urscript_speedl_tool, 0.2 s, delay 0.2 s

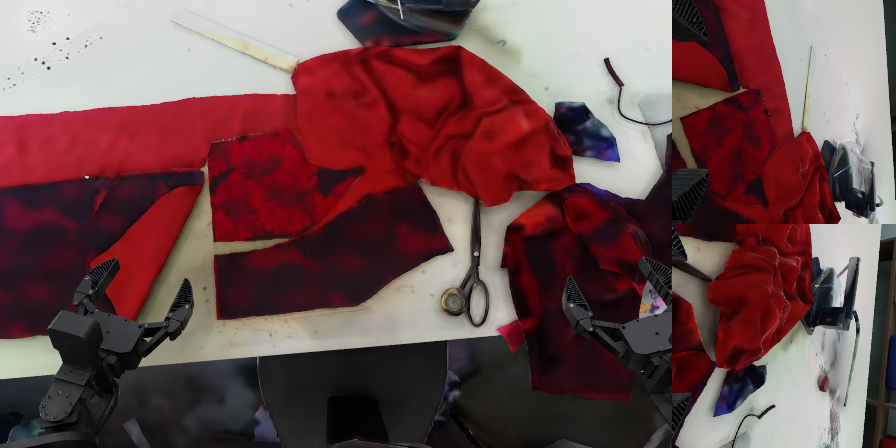R 402 798 4, -18 59 79, 97 -4 26, 105. L -273 809 1, 23 59 77, 96 -3 -27, 105. Camera 1010, 0 100 8, 100 0 0

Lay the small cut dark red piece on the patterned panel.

speedl(in_tool([-0.047, 0.039, 0.024, 0.09, -0.10, -0.06]), a=5) # right
rq_move(42) # right
speedl(in_tool([-0.015, 0.049, 0.124, -0.39, -0.24, 0.42]), a=5) # left
rq_move(49) # left
